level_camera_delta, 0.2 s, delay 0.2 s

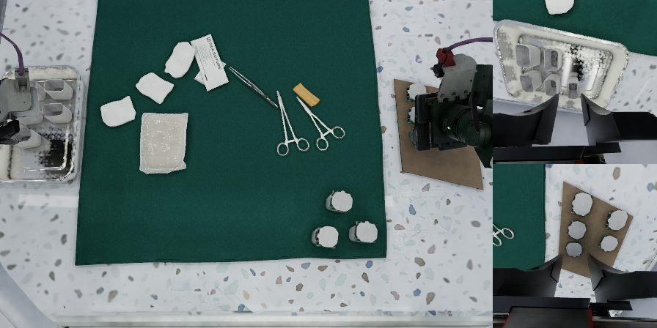R 340 794 259, -8 87 48, 99 0 16, 54. L -457 770 263, 40 91 9, 21 1 -98, 45. Camera 843, -2 97 24, 100 2 0

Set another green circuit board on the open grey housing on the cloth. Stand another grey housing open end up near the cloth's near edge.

R500500500500500500501 L501499496498501500499
